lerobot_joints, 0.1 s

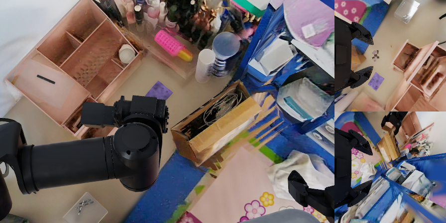R joints 29 -47 -25 -159 -123 63 -78, 265 -231 238, 56 7 -83, 16 -99 2, 92. L joints -54 34 -88 -113 161 -74 69, 358 103 43, 0 0 -100, 99 -12 0, 81. Camera 167 61 1023, 26 0 -97, -1 -100 0
{"right_j1.pos": 29.4, "right_j2.pos": -47.2, "right_j3.pos": -24.8, "right_j4.pos": -158.6, "right_j5.pos": -122.7, "right_j6.pos": 62.8, "right_j7.pos": -77.9, "right_grip.pos": 100, "left_j1.pos": -54.0, "left_j2.pos": 33.6, "left_j3.pos": -87.5, "left_j4.pos": -113.2, "left_j5.pos": 161.0, "left_j6.pos": -74.4, "left_j7.pos": 69.1, "left_grip.pos": 88}

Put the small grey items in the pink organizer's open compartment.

{"right_j1.pos": 29.4, "right_j2.pos": -47.2, "right_j3.pos": -24.8, "right_j4.pos": -158.6, "right_j5.pos": -122.7, "right_j6.pos": 62.8, "right_j7.pos": -77.9, "right_grip.pos": 100, "left_j1.pos": -52.3, "left_j2.pos": 32.3, "left_j3.pos": -86.9, "left_j4.pos": -109.7, "left_j5.pos": 161.3, "left_j6.pos": -72.3, "left_j7.pos": 67.4, "left_grip.pos": 88}
